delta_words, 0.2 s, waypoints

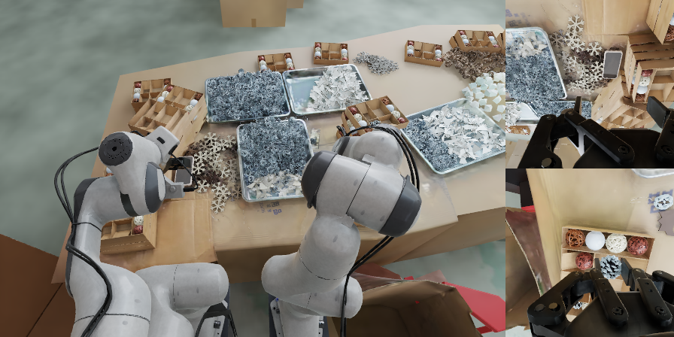R 392 1035 545, -4 99 -12, 5 13 99, 32. L -273 754 496, 1 89 46, -100 3 -4, 88. Camera 1142, -2 84 54, 100 2 0

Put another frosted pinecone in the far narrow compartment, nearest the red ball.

R right 26 down 11 near 5 tipnear 5 cw 3 tipright 1 close 31
